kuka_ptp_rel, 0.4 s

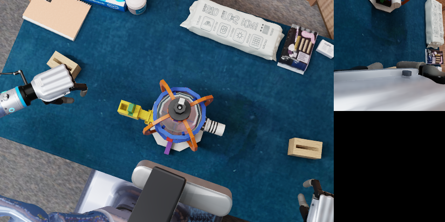R joints 19 -46 -22 -115 -85 105 6, 307 -385 284, 39 52 -76, 88 2 47, 22, tips -23 85 132, -28 125 132, -29 84 76, -47 87 73, -63 88 64. L joints -17 -42 -17 -87 126 71 -39, 334 298 272, -17 -54 -83, 72 -64 27, 24, tips 32 86 132, 37 129 131, 36 85 76, 53 87 71, 71 91 66. Camera 214 -22 1363, 16 6 -99, 35 -94 0

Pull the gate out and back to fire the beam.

R: GRIP(26.2)
L: PTP_REL {A1 16.83, A2 3.14, A3 -0.86, A4 -9.74, A5 -12.32, A6 4.52, A7 9.54}
L: GRIP(30.2)
